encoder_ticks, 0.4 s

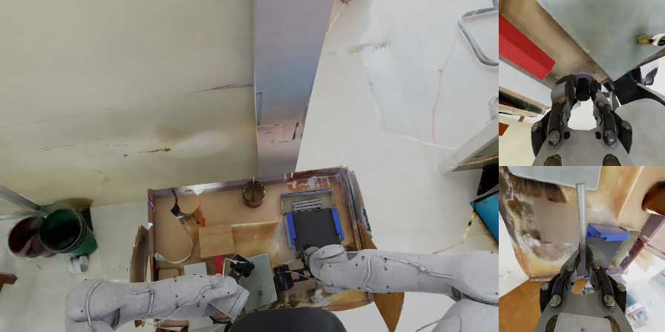R joints 15 -42 -41 -122 -45 -12 47, 338 -156 116, 25 16 -96, 93 23 28, 9. L joints 20 -61 16 -110 12 49 -60, 237 84 47, 1 1 -100, -58 -81 -1, 24. Camera 185 26 1280, 38 -3 -93, -8 -100 0
2220,1566,1579,665,1532,1913,2587,9,2274,1354,2232,799,2183,2609,1366,24

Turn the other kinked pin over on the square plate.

2227,1517,1623,978,1849,1604,2669,6,2304,1343,2234,828,2193,2600,1383,40
